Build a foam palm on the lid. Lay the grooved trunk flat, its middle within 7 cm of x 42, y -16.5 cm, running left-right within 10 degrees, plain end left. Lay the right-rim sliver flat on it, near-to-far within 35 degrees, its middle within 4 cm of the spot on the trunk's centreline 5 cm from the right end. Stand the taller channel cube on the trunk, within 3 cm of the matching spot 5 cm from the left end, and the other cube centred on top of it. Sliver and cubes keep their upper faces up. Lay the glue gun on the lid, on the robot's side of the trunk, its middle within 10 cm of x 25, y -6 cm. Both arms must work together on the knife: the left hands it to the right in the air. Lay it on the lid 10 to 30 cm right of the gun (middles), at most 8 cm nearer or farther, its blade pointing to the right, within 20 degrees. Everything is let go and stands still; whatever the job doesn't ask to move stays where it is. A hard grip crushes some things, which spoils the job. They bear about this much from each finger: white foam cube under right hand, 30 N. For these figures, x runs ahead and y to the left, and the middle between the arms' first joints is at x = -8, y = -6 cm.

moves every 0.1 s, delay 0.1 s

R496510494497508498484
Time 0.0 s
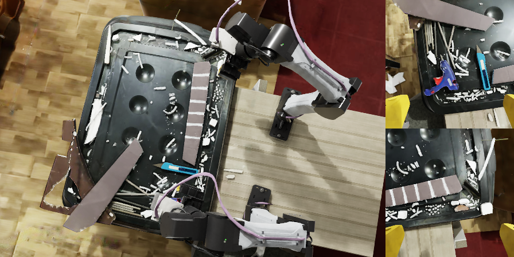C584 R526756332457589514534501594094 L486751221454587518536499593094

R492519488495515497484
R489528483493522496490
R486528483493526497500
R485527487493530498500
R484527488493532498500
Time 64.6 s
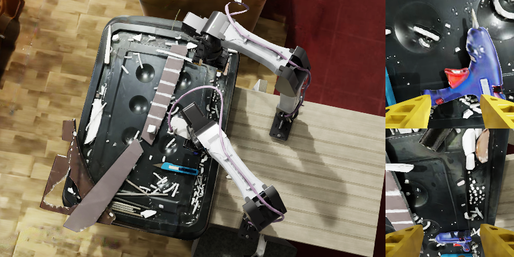C584 R514788332494598482593499464055 L502800274477597507534502594048

L498498472505494513500
L502500460505493514500
L498494471505494512500
L496494473506494513500
L496498474506494513500
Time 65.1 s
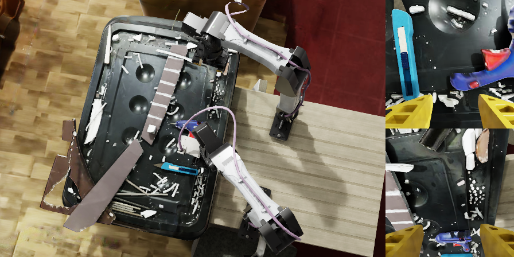C584 R514788332494598482593499464055 L505801261465593508529502596045

L500503467504494512500
L498499472504494512500
L496498480504495511500
L495500484504495509500
L496502485503496508500
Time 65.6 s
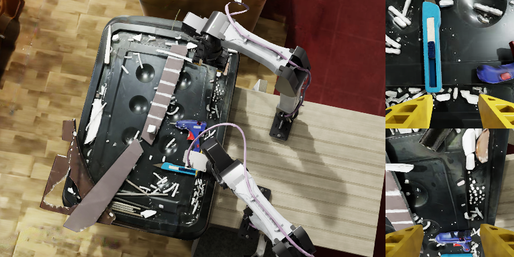C584 R514788332494598482593499464055 L506803251455589510525502597045

L496501487503496507500
L496499489503497507500
L496499490502497506500
L496499490502497506500
L497500490502497505500
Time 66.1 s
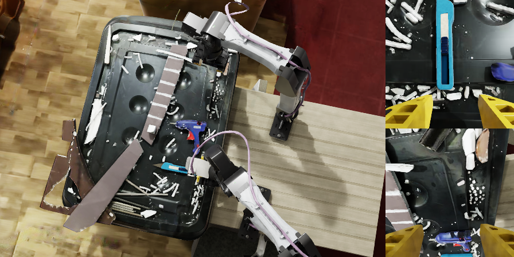C584 R514788332494598482593499464055 L507805247450586510522501598045

L497500491502497505500
L496499493502498504500
L496498496501498504500
L495498497501499503500
L496498498501499503500
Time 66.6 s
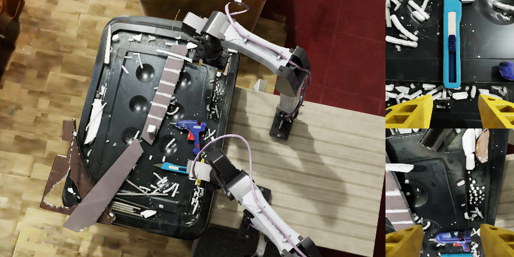C584 R514788332494598482593499464055 L507805244448585510520501598045

L496498498501499503500
L497498498501499503500
L497499498
L497498498
L497499498
L497498498
L497498498
L497498498
L497498498
L497498498
L497499498
L498499498
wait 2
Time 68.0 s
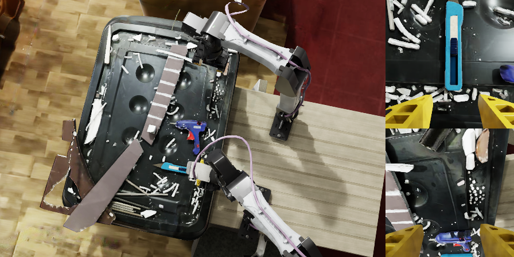C584 R514788332494598482593499464055 L506805244446584511519500598045

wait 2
L492508500
L484515501500501500500
L481522503
L483524507500504499500
L487519511502505500500
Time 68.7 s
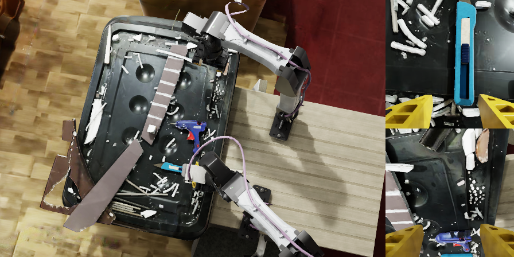C584 R514788332494598482593499464055 L502810242446584507516502599045

L488515512503505500500
L490511512504504501500
L493510511503503500500
L497508508502503499500
L501508505501503498500
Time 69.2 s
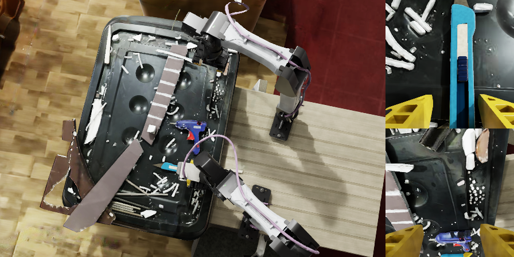C584 R514788332494598482593499464055 L497814244444582510518501598045

L503508503500503497491
L505508502500502496491
L505508501500502496482
L505508501499502496482
L505508501499502496482
